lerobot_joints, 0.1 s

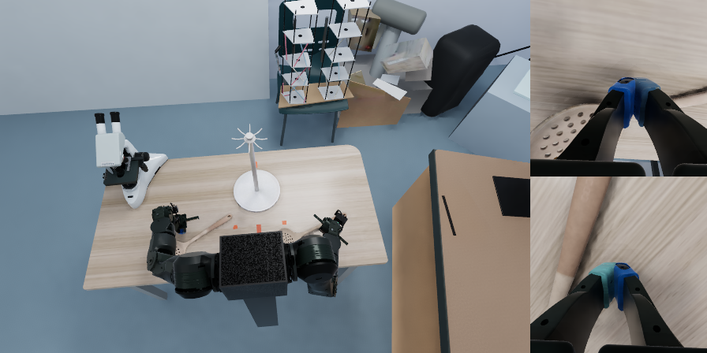R joints -6 9 19 78 24 -27 -46, 207 -311 26, 20 -26 -94, -79 -61 0, 0. L joints -30 -38 23 46 -46 -2 73, 276 295 26, -17 -5 -98, 14 -99 3, 0. Camera -174 -26 1219, 49 -3 -87, -11 -99 -2
{"right_j1.pos": -5.7, "right_j2.pos": 9.4, "right_j3.pos": 19.0, "right_j4.pos": 78.1, "right_j5.pos": 23.7, "right_j6.pos": -26.6, "right_j7.pos": -45.9, "right_grip.pos": 0, "left_j1.pos": -29.6, "left_j2.pos": -38.2, "left_j3.pos": 22.7, "left_j4.pos": 45.6, "left_j5.pos": -46.3, "left_j6.pos": -2.5, "left_j7.pos": 72.9, "left_grip.pos": 0}

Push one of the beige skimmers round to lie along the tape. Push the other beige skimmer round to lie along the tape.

{"right_j1.pos": -5.1, "right_j2.pos": 9.1, "right_j3.pos": 19.0, "right_j4.pos": 76.0, "right_j5.pos": 23.9, "right_j6.pos": -25.8, "right_j7.pos": -44.6, "right_grip.pos": 0, "left_j1.pos": -30.2, "left_j2.pos": -37.2, "left_j3.pos": 23.2, "left_j4.pos": 43.5, "left_j5.pos": -45.8, "left_j6.pos": -3.2, "left_j7.pos": 71.8, "left_grip.pos": 0}
